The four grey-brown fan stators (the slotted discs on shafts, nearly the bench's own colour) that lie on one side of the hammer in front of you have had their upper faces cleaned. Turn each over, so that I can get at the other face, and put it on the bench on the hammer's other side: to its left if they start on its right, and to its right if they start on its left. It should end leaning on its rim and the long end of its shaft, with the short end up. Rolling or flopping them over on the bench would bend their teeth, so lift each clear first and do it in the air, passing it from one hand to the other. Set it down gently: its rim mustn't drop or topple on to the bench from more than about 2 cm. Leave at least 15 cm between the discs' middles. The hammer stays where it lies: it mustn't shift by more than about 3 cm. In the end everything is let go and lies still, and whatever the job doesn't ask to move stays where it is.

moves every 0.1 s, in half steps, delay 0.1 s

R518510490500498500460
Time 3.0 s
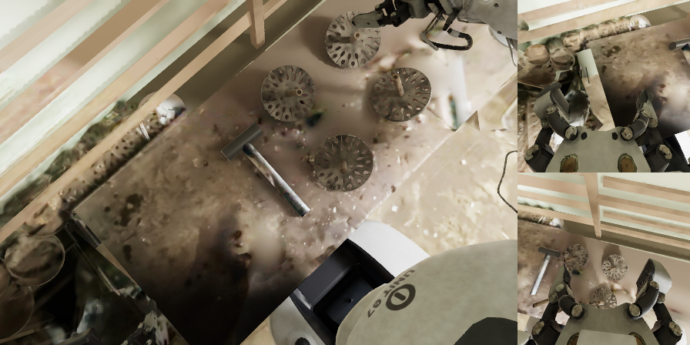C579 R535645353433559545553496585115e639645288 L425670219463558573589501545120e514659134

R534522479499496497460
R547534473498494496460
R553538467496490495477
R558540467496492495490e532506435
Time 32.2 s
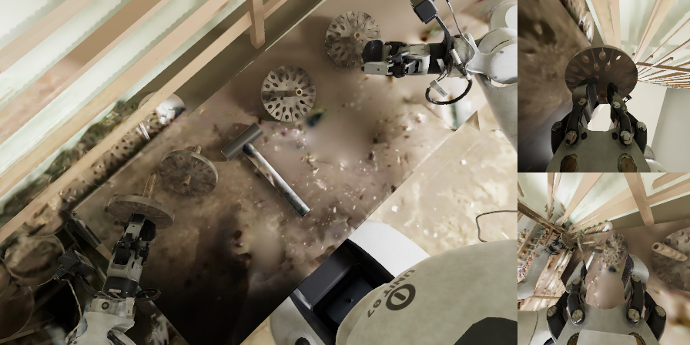C579 R541675339403521510520554582066e625666258 L428681260513534593503406534015e483662153

R538532533534506486500 L465512484485502502490
R533530530535506489500 L470510488486502503490
R530526528535506489500 L473508491488502504490
R527526526533506488500e497502489 L478506494488502504490
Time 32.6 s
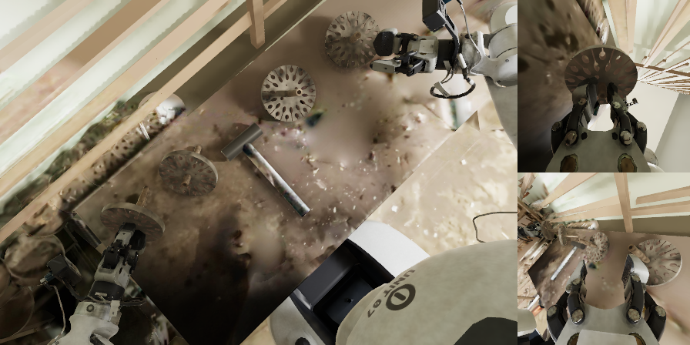C579 R545678343404523517524530592066e625666256 L424686257514544589505410544015e478660152

R525522525535506489500e531486495 L480506495489500503490
R524526519536504487500 L482502498493500503490
R520530513534502486500 L485502498495502504490
R519530511533502488500e529484494 L485502498496502502490
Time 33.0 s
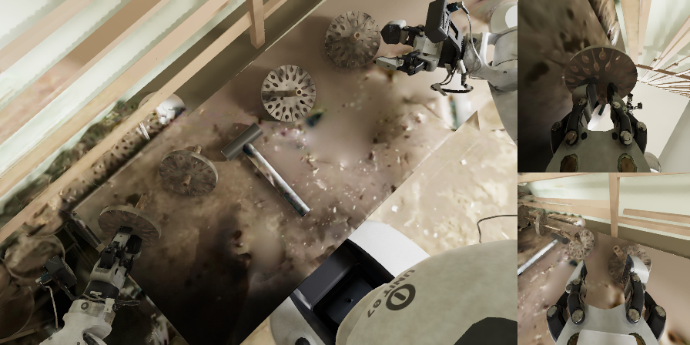C579 R548679348406522527528501596066e627665255 L421690256514552585506414551015e475659152

R519530514534504486500 L485502498
R518530516534504486500 L486502501
R516524519535506489500e532480501 L487504502501500503490
R515522518530506490500e551468512 L489504503
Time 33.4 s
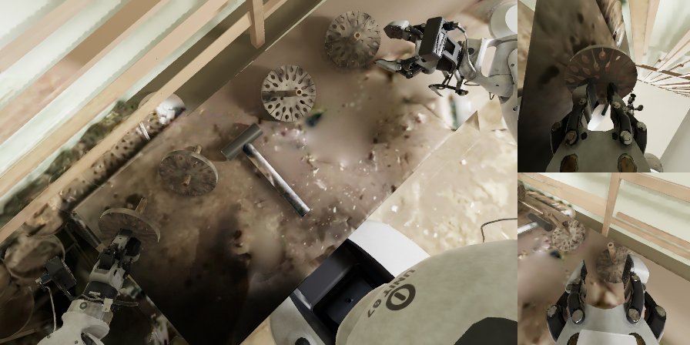C579 R550681352409519536530473591066e630664254 L420694255514554583506416553015e473658152

R511532505520500486500 L491500504
R510530506516500489500 L491498504
R506524509511502493500e524482515 L491496504
R504524509506502494500e523482516 L493500503
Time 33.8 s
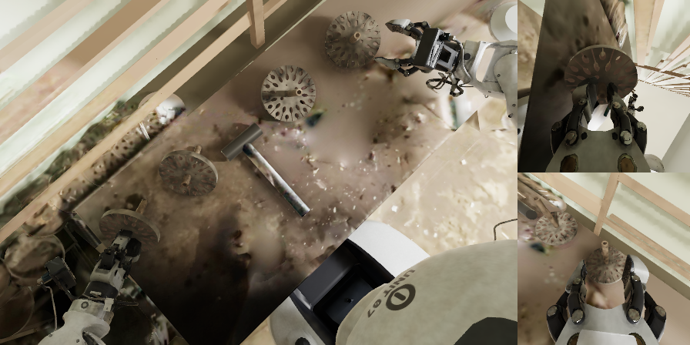C579 R550684353409518539529459587066e636660256 L419695254514553583507415553015e473658153

R504524505504500493500 L495504501
R506522506504502493500 L496504502
R506516506503502495500 L496500502
R507514504
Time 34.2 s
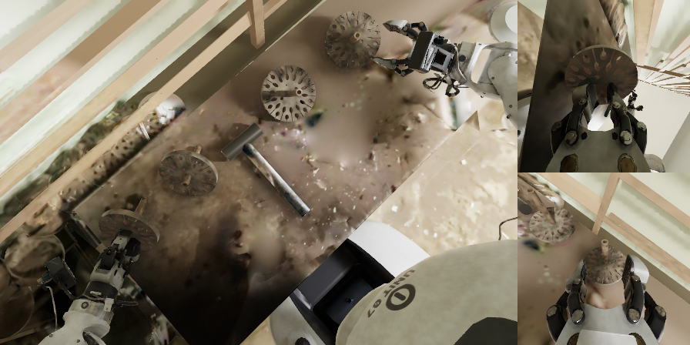C579 R549685354410518539528457586066e638659258 L419696255514553584508415552015e473658153

R510514504
R510514504
R510514504
R506510501
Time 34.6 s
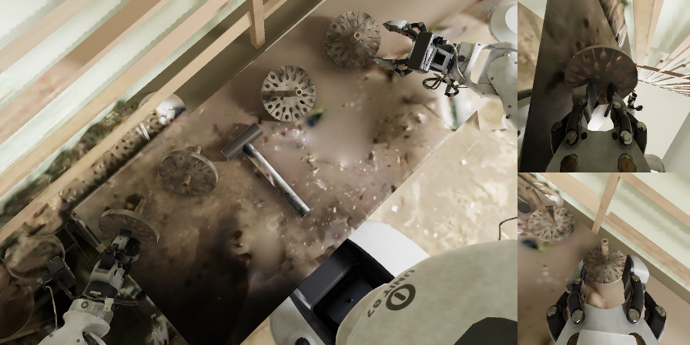C579 R550686354410519539528457586066e638659258 L419696255514553584508415552015e473658153

R504506500
R502502501
R502502501
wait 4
R485510509500500500494 L500500500500500500522
R470520519499500502494 L498500499500500500522
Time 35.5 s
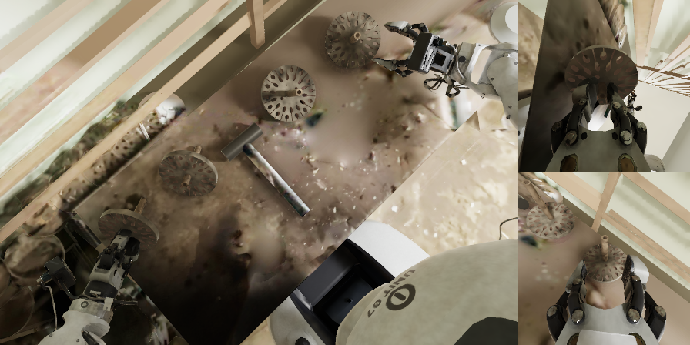C579 R550688355410520540528456585065e636659259 L418696255513553584507415552018e473658153

R456524527499500502486 L499500497500500500527
R448526531499500502489 L502502497498500499513
R449522530499498502477 L503486483498500499507
R454518526499498502482 L503470469
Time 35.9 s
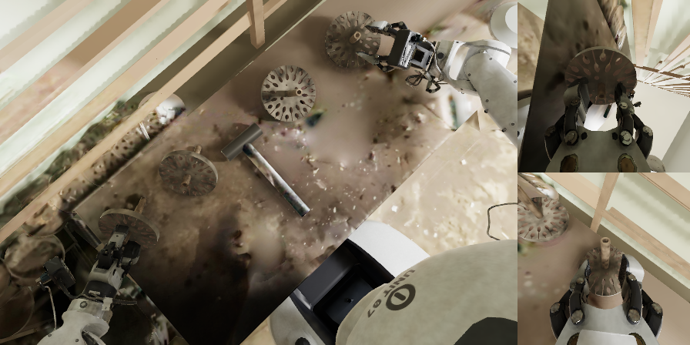C579 R539694361410519539528458586041e630662266 L419693253514553584507415552045e473658151

R474508515501500503460 L509458466
R491502504501500503464 L519454469
R498502499499500502478 L533452480502500501500
R498502499498500499485 L539454486
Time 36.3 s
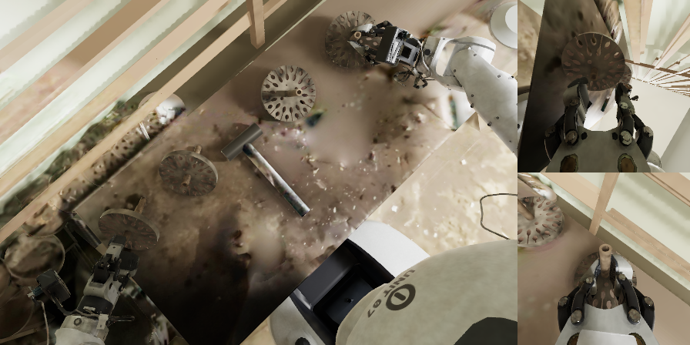C579 R537694362410518539529457586017e628663268 L423684248513552584507415552045e477657146

R498478499498500499485 L547460496505500499500
R497456498500500500485 L552462504505500499500
R493430493498500503490 L547470508505500499500e524502484
R484404492498500508490e520490498 L540474508505502499500
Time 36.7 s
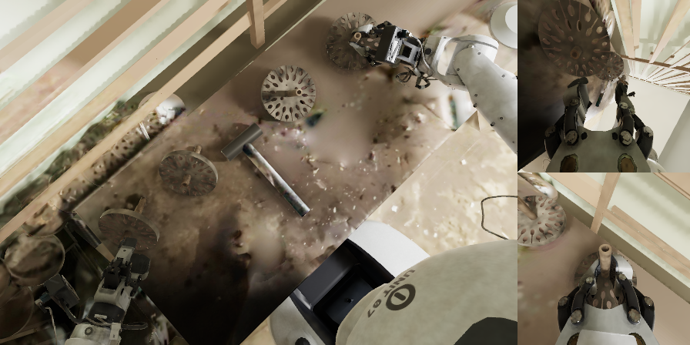C579 R537689360410523538528461588017e629662267 L432676249513549586506413548045e481658142

R479394492499500509490e521486504 L538482507503502499500
R487430494503498507490 L525490506
R481436486495498509490 L524490507505500499500
R473430479483498508490 L530488512505498499500
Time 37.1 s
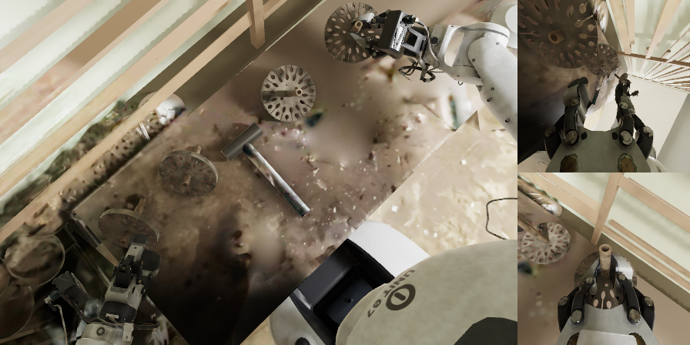C579 R535681358410524537528465590017e631661267 L436674250514547587507412546045e484659141

R462408470481496512490e505494510 L537484513505500499500
R476428485492498509490e514488516 L525490508
R471442478493498507490 L525490508505500499500
R461450464481498507490 L532488513508500498500
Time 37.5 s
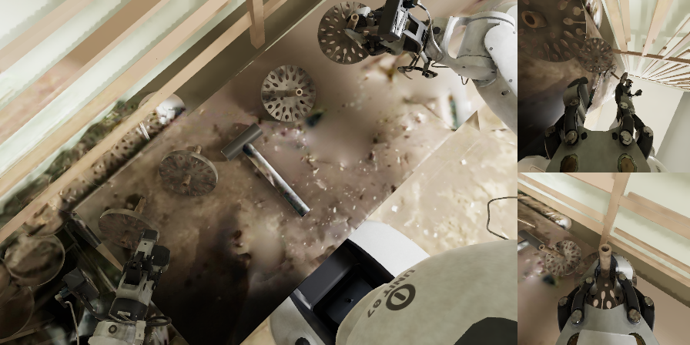C579 R530671354410526534529478593017e632661268 L442671253513544589506410543045e488660141

R448432452478494513490 L538486514508500498500
R464442471489496510490 L527492509
R464452471490498508490 L526492511505502499500
R456456461482498510490 L531488514508500498500
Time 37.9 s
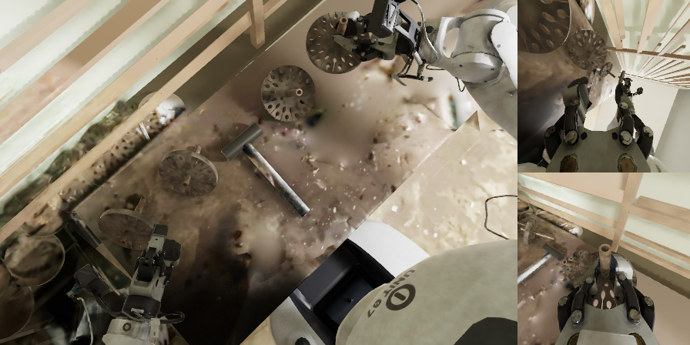C579 R523665347409528530529492595017e630662268 L447668255514539591506408539045e493661141

R442446446478494513490 L538486518509500496500
R462456467489496510490 L526492511507500497500
R463462465489496510490 L526494511505500499500
R453466457480498509490 L532490517508500498500
